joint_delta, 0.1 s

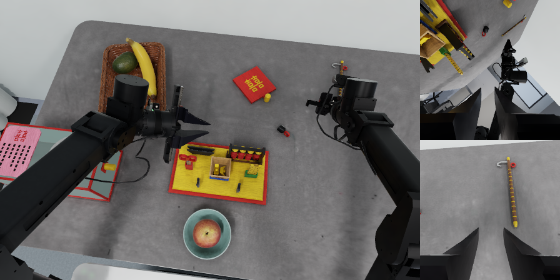R joints 1 127 96 -15 5 7, 587 -308 76, 68 -8 -73, -13 -99 -1, 32. L joints -17 102 77 -16 51 -99, 403 45 207, 23 -88 -42, 76 -11 64, 15. Camera 144 5 765, 38 4 -92, 11 -99 0

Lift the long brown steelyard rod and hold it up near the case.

R481524514520486479499 L500500500500500500501
